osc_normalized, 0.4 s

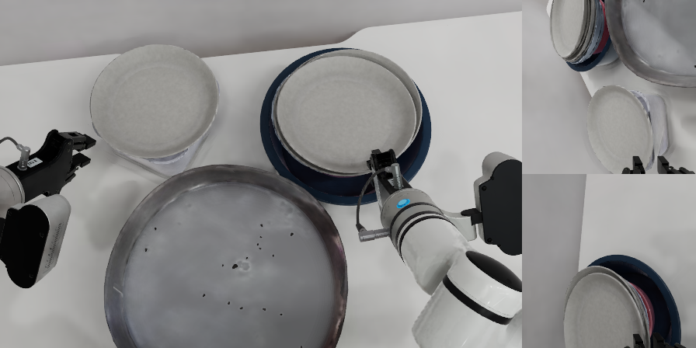R 410 -128 173, 60 -3 -80, -79 -11 -60, 15. L 491 235 177, 54 -45 -71, -55 45 -71, 21. Camera 167 54 939, 32 -5 -95, -14 -99 0

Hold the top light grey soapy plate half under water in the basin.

[0.042, 0.009, -0.060, 0.002, -0.001, 0.000, 0.51, 0.000, 0.000, 0.000, 0.000, 0.000, 0.000, 0.37]
